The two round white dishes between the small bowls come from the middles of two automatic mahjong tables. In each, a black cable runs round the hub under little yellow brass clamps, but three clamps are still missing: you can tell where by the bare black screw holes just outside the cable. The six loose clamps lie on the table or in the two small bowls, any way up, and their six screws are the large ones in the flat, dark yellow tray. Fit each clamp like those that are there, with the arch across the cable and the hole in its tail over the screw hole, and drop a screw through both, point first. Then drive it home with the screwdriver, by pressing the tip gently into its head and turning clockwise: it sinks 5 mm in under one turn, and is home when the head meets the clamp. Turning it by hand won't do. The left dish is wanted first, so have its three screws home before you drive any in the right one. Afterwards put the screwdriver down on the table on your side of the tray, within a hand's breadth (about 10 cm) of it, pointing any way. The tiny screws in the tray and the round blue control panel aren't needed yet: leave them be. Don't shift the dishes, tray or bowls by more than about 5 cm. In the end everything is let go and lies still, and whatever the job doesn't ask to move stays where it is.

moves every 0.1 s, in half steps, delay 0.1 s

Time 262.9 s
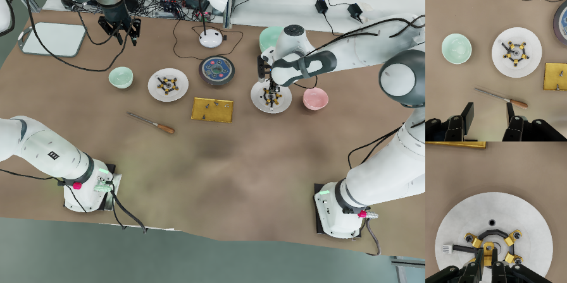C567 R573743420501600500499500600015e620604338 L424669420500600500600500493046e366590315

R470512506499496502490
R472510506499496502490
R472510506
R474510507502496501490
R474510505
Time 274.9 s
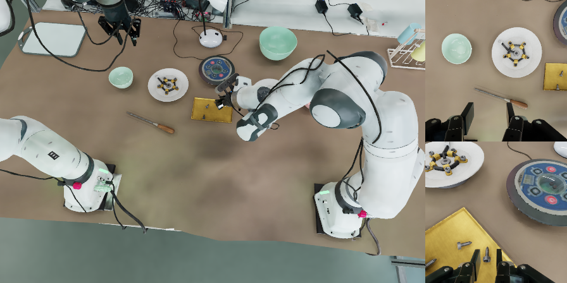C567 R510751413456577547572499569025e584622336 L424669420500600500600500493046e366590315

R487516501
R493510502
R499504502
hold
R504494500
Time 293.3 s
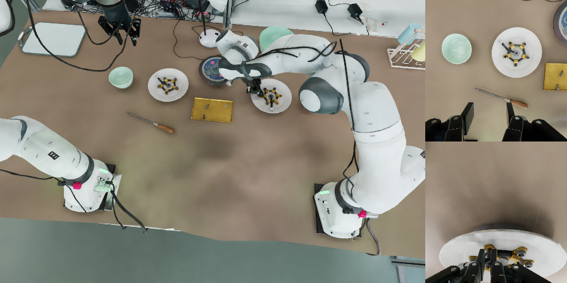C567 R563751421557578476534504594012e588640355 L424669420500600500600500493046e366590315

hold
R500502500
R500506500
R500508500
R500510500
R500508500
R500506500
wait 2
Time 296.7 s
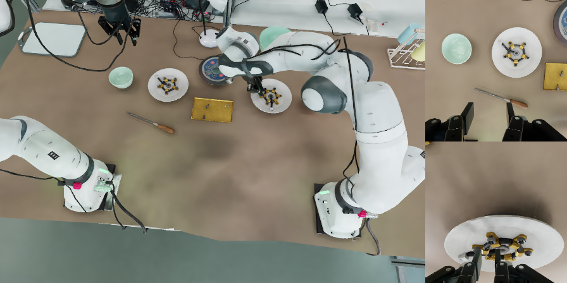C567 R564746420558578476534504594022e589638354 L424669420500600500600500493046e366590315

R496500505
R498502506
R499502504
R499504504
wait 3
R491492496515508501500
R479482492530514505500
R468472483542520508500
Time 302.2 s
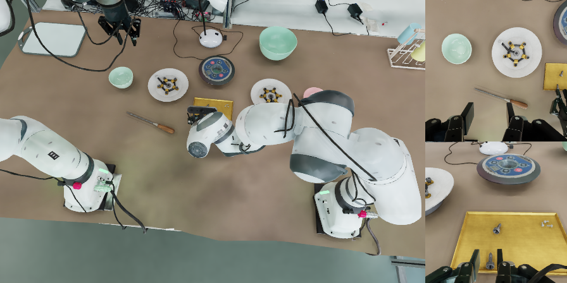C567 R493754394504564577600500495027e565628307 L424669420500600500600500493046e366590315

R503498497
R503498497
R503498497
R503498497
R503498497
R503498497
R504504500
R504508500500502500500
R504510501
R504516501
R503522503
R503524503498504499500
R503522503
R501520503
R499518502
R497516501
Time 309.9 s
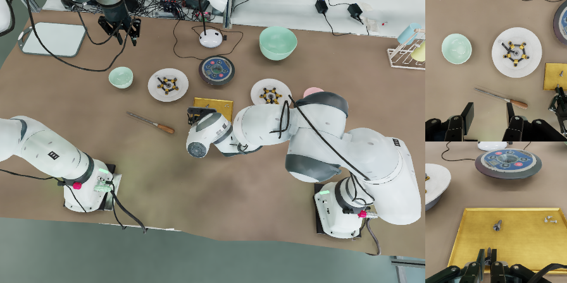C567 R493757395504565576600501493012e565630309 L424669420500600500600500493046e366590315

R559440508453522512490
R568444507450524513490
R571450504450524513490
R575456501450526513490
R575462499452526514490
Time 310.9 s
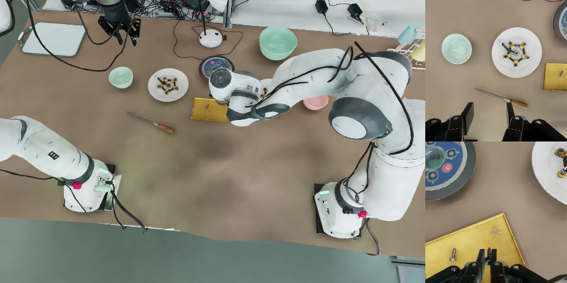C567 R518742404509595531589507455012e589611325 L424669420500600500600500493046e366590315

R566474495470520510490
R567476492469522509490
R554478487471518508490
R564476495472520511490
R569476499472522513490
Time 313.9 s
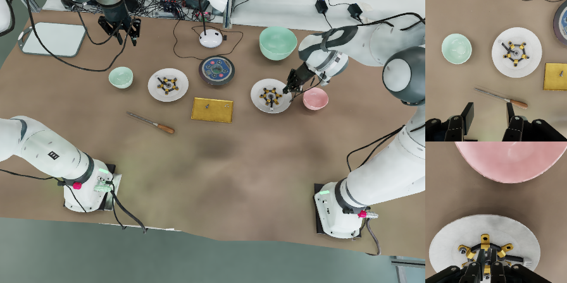C567 R591743420461592494508497400012e624603337 L424669420500600500600500493046e366590315

R491500514505508519490
R488498515505504515490
R482498513506502513490
R478496513506500511490
R475496514505498510490
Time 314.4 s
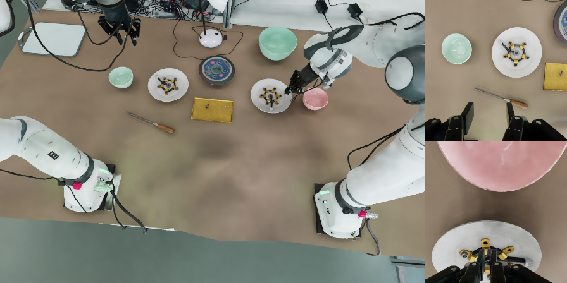C567 R593744420457590496503497400012e625603337 L424669420500600500600500493046e366590315

R478496513505498508490
R478494513505498508490
R482496513505498508490
R489498511502498505490
R496500511
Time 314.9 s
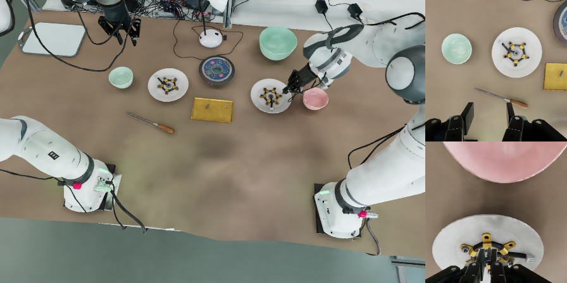C567 R590744421454589498503499400012e625603337 L424669420500600500600500493046e366590315

R498500510
R497500507
R496500505
R496500500
hold
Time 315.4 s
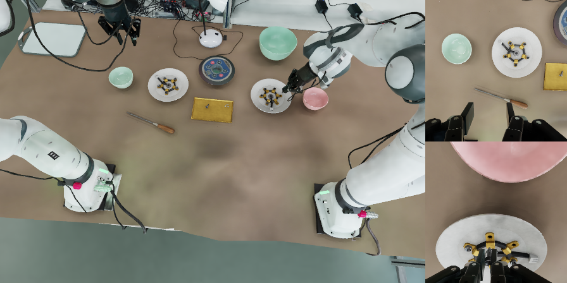C567 R590744422453588498503500400012e626603338 L424669420500600500600500493046e366590315

hold
hold
R499498497
hold
hold
hold
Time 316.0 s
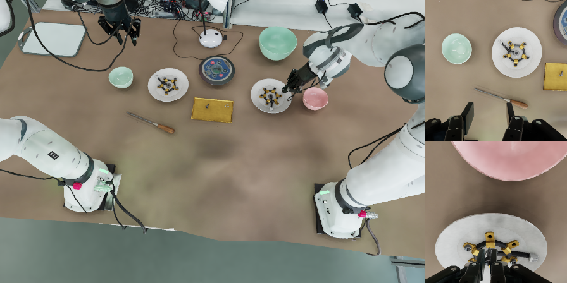C567 R590744422453588498504500400012e626603338 L424669420500600500600500493046e366590315

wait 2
R503506499502496501490
R500512500504492501490
R500516500506490500490
R500522500506490500490
R499524502506488500490
R500524504508488501490
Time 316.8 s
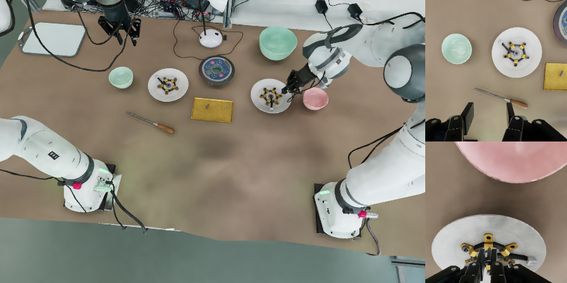C567 R589745421453588497509501400012e625604339 L424669420500600500600500493046e366590315

R500520506506492500490
R499514508504496500490
R501508509
R499504508
R500504506
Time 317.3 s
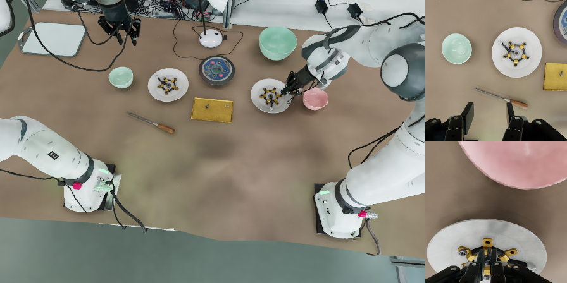C567 R589748421452588496513503401012e625605341 L424669420500600500600500493046e366590315

R500504504
R502504505
R503504503
R503504503
hold
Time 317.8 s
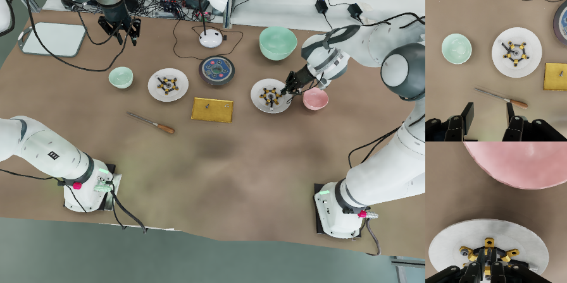C567 R589748422453588497513504401012e625605341 L424669420500600500600500493046e366590315

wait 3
R500502500
R500506500
R501506498
R501506498
R500504500
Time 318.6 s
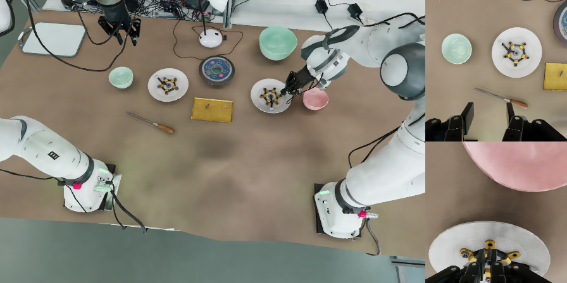C567 R589749422453588497513504401012e625605341 L424669420500600500600500493046e366590315

R500502500
hold
hold
R500502500
R500506500
R500506500
R500504500
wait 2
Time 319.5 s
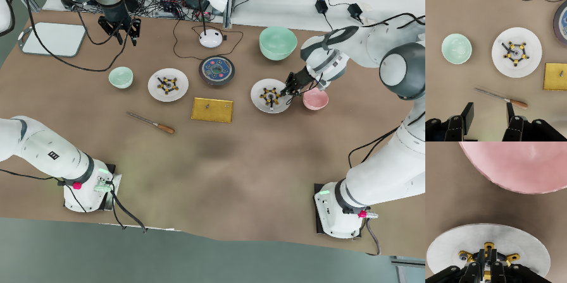C567 R590750422453588497513504401012e625606342 L424669420500600500600500493046e366590315

hold
hold
R500504500
R500506500
R500506500
R500506500
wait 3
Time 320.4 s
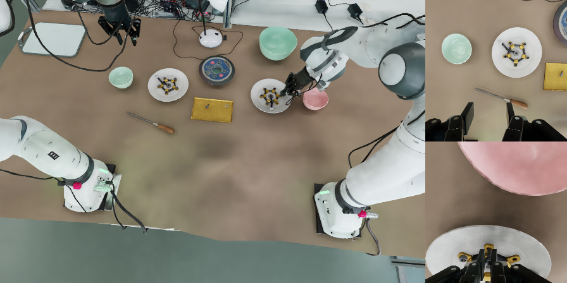C567 R589751422453588497513504401012e625606342 L424669420500600500600500493046e366590315

R500502500
R500506500
R500508500
R500510500
R500508500
R500504500
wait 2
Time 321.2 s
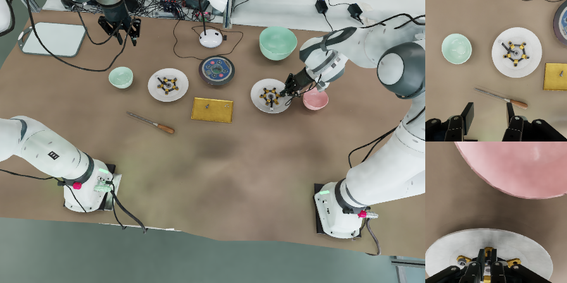C567 R589752422453588497513504401012e625607343 L424669420500600500600500493046e366590315

hold
R500500500502500501514
R500500500502500501510
R500500500500500500510
hold
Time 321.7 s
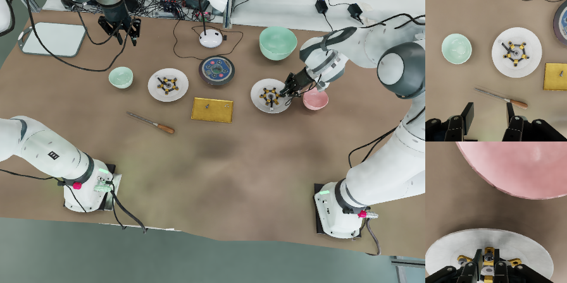C567 R589752422453588498513505401022e625607343 L424669420500600500600500493046e366590315

R499492497
R499486497
R501468498
R501452496
R500454494
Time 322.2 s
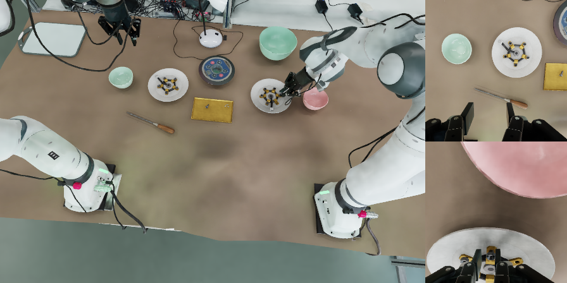C567 R589751423452588499513505401022e625607343 L424669420500600500600500493046e366590315

R502460488
R503470482
R504478478494500500500
R505482476492500499500
R506484479494500498500
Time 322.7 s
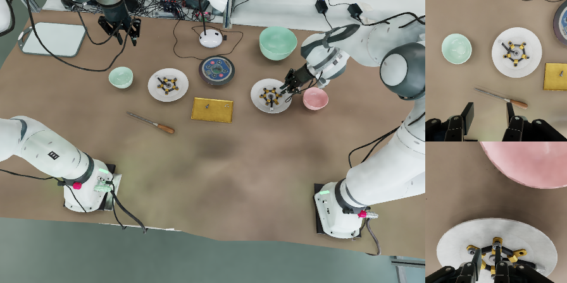C567 R588747424452588499513507401022e625606341 L424669420500600500600500493046e366590315

R509488482
R505492487
R502498490
R500500496
hold
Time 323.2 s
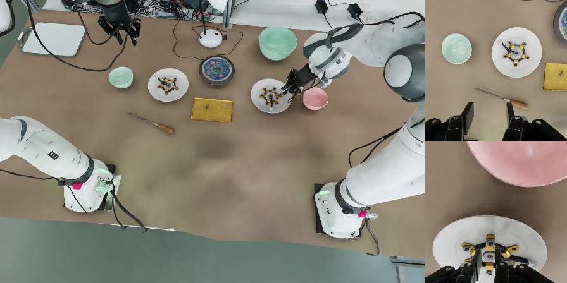C567 R590745422452588498513505401022e626604339 L424669420500600500600500493046e366590315

R499504504
R499504504
R500504504
R500504504
R500504504
R500504504
R500504504
R500504504
R482490502512494492500
R463478501522486483500
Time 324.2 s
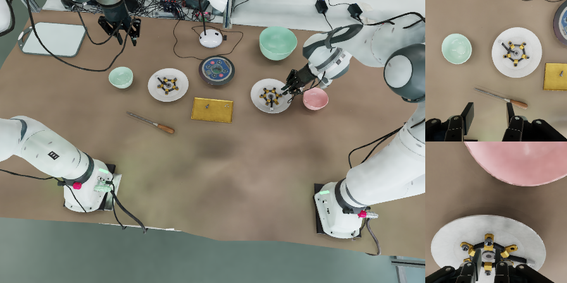C567 R589745422453588498513505401022e625604338 L424669420500600500600500493046e366590315

R436468495531478475500
R415458482535474470500
R433462479527482480500
R435466475524484481500
R440474477523484479500
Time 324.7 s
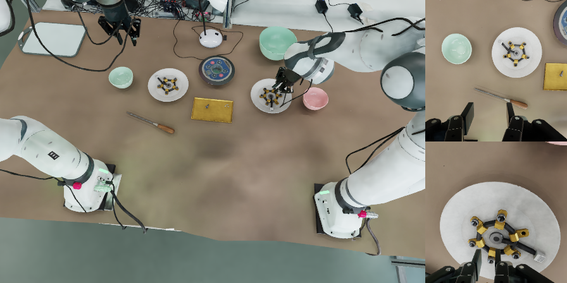C567 R577742422465593508528518406022e619601333 L424669420500600500600500493046e366590315

R449480483520486480500
R434482483520484480500
R425486482520482480500
R427486485520484480500
R423490483520484480500
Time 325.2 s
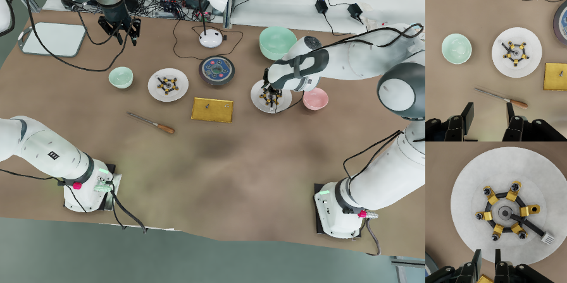C567 R563739419477596517541525412022e614600329 L424669420500600500600500493046e366590315

R420494485521484478500
R421498489520484480500
R416504491519484479500
R411510498519484479500
R411516509517484479500
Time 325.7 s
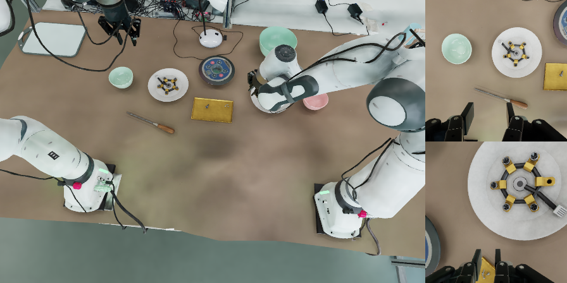C567 R547736414488596526554529421022e605601323 L424669420500600500600500493046e366590315

R408522512516484476500
R407524514517484472500
R411524515517484472500
R409526514516484470500
R407528514516484470500
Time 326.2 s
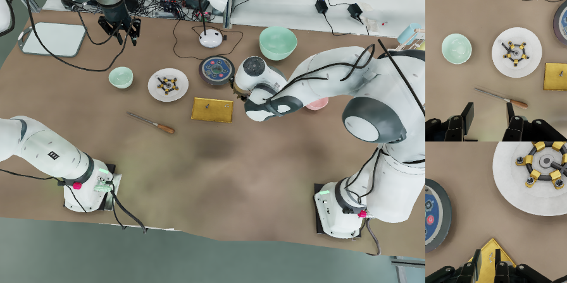C567 R530738411498594535567528431022e593606319 L424669420500600500600500493046e366590315

R411528515516484470500
R408532516517484468500
R409538514517484466500
R417538515517484468500
R421542517517484468500
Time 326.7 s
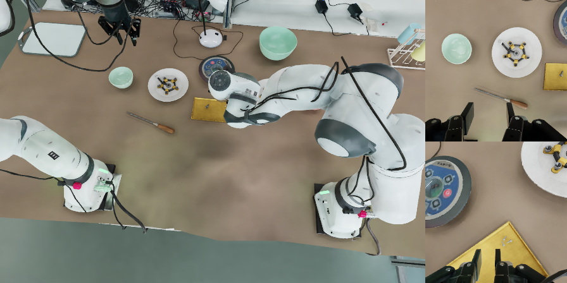C567 R514742409510590543578520441022e579615316 L424669420500600500600500493046e366590315

R431542519517486468500
R439540520516486470500
R452534520514490475500
R461532517510490478500
R470530516508492479500
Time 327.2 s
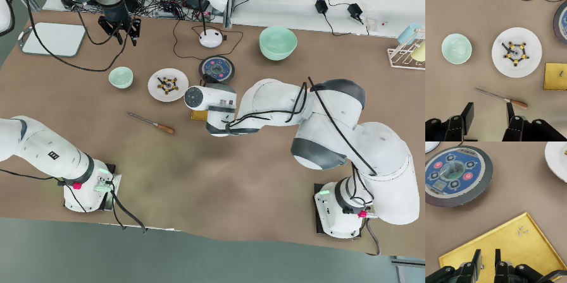C567 R503747408520584551585511449022e568626314 L424669420500600500600500493046e366590315

R476526517508492479500
R480526514507492481500
R480526512505492482500
R481526510505490482500
R481524510503490482500
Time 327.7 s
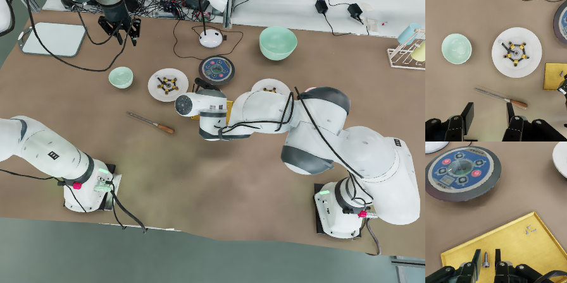C567 R499750409525579555587506452022e564633313 L424669420500600500600500493046e366590315

R484524509502490484500
R488520508501492487500
R493518508500494489500
R497514507499496491500
R497512507499496491500
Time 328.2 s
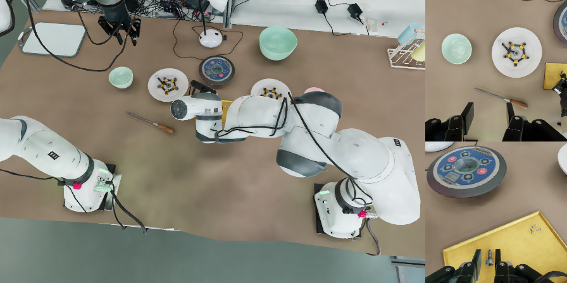C567 R497752409527577557589503454022e562637313 L424669420500600500600500493046e366590315

R498510506498496493500
R498512506498494493500
R498512506498496493500
R499510504
R499508504
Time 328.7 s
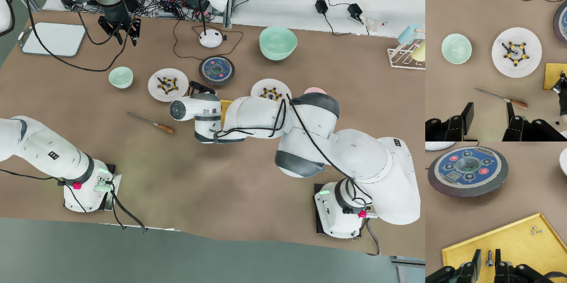C567 R497753410529576558589500455022e561638313 L424669420500600500600500493046e366590315

R499504504
hold
hold
R501498496
R500500494
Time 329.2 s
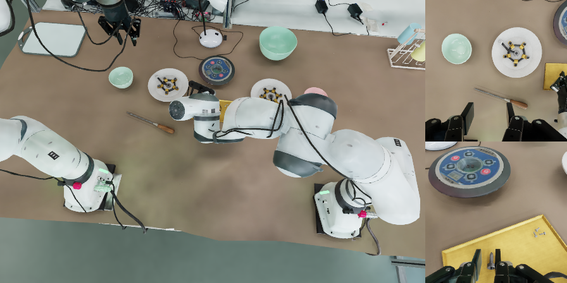C567 R497754411529576558590499456022e561640313 L424669420500600500600500493046e366590315

R501500492
R501500492
R502498494
R503498497
R503498497
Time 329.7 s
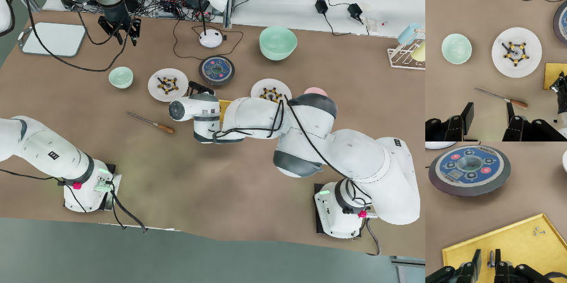C567 R497754411529576558590499456022e561640313 L424669420500600500600500493046e366590315

R503498497
R503498497
R501498496
R501504496499500502509
R503510497499500502509
R503512497499500502508
R503518497
R503522497
R505522498
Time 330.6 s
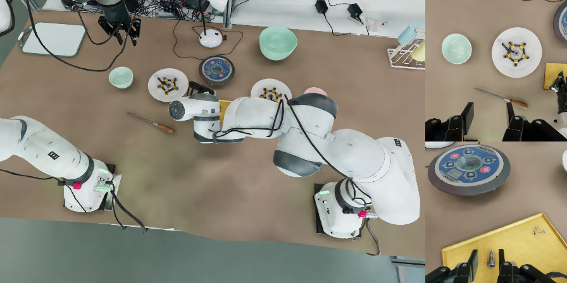C567 R497754410529576557590499456031e561640314 L424669420500600500600500493046e366590315

R503520499
R502518501
R501516503
R501516503
R499516502
R499516502
R497512503
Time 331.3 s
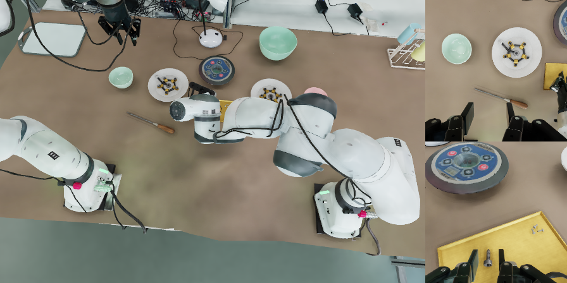C567 R497756410530577557590498456031e561640314 L424669420500600500600500493046e366590315

R497508503
R499502504
R499498504
R499496504
R499496502
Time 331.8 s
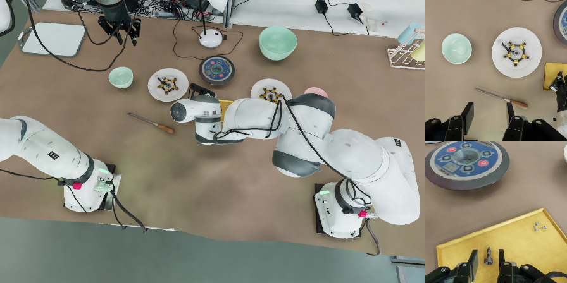C567 R497758410528577557590500456031e560641314 L424669420500600500600500493046e366590315

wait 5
R498500499
R500504500
R500508500
R502512501
R502516501
R499516502
R499514502
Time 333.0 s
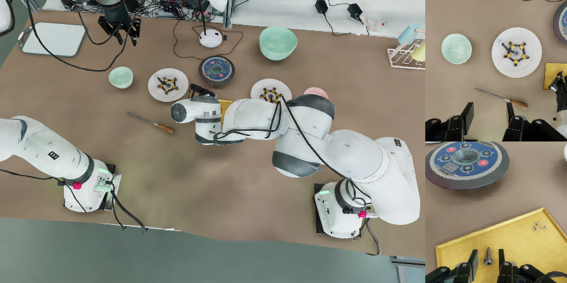C567 R497758410529577557590500456031e560641314 L424669420500600500600500493046e366590315

R497510503
R497506503
R497504503
R497502503
R497502503
R497502503
R497502503
R497502503
R497502503
R497500503
hold
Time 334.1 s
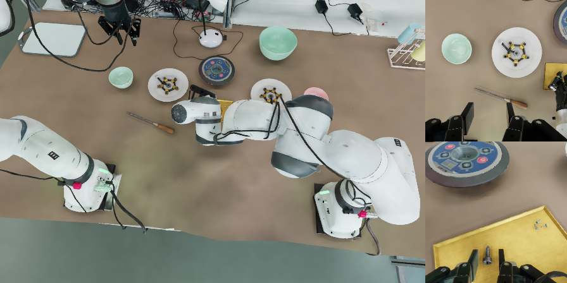C567 R497760410529577558590500456031e560642314 L424669420500600500600500493046e366590315

hold
hold
hold
hold
R502500501498502499469
R502500501498502499469
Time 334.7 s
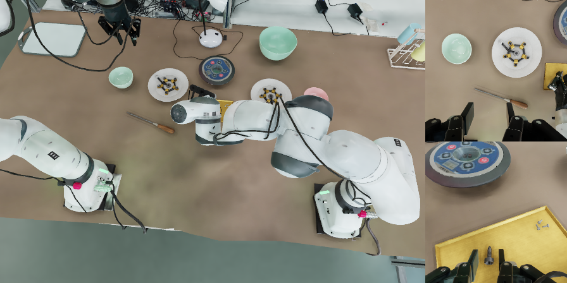C567 R497760410528577558590500456031e560642314 L424669420500600500600500493046e366590315

R502500501498500499470
R503502499499500497486
R501502496499500497488
R500502496499500497488
R501502496499500497488
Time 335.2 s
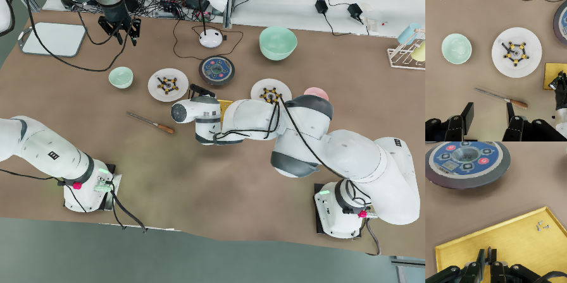C567 R497759411528577558590500455012e560643314 L424669420500600500600500493046e366590315

R501500496
R501502496
hold
hold
hold
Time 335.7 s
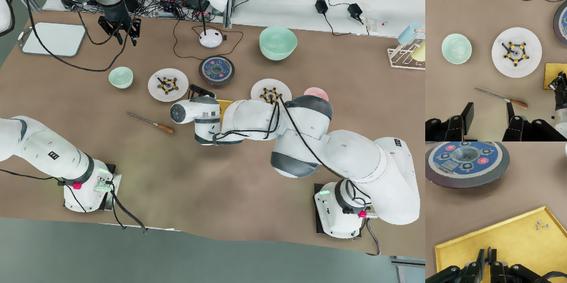C567 R497759410529576558589500455012e560643314 L424669420500600500600500493046e366590315

hold
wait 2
R501486498
R501472498
R518450498488508508490
R533430498478518517490
